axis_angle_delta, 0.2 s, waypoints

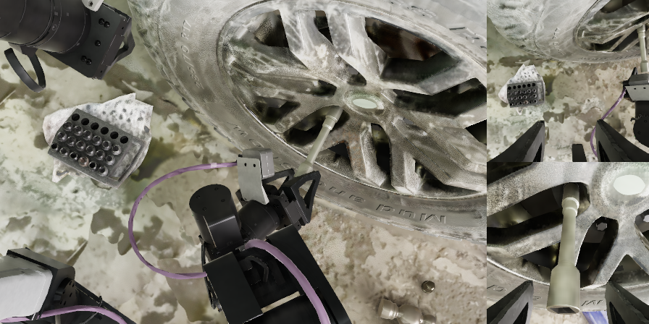R 354 43 332, 96 -17 -24, 5 -70 71, 50. L 275 269 632, 48 -1 -88, -2 -100 0, 35. Camera 68 -33 1138, 30 19 -93, 54 -84 0

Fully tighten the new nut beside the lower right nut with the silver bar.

right position: 0.0 -0.2 -0.5; rotation: -0.97 -0.11 -0.23 4.9
left position: 0.0 0.0 0.0; gripper: 3.6
